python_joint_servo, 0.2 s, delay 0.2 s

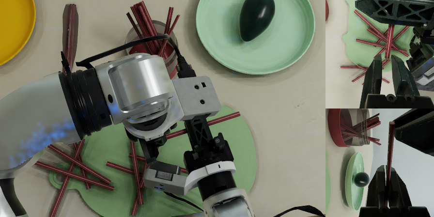R joints -34 -45 86 -37 -32 75 -23, 304 -47 105, 96 29 -1, 1 1 100, 2. L joints -107 22 -80 15 -90 87 -17, 259 3 118, 2 -6 -100, -95 -31 0, 14. Camera 26 -20 833, 36 2 -93, 0 -100 -2
right.servo_j([-0.588, -0.788, 1.497, -0.648, -0.554, 1.310, -0.393])
right.gripper.move(0.002)
left.servo_j([-1.866, 0.388, -1.395, 0.256, -1.569, 1.524, -0.297])
left.gripper.move(0.014)

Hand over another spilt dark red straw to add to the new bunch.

right.servo_j([-0.588, -0.787, 1.497, -0.647, -0.557, 1.309, -0.396])
right.gripper.move(0.000)
left.servo_j([-1.935, 0.730, -1.518, -0.081, -1.441, 1.384, -0.549])
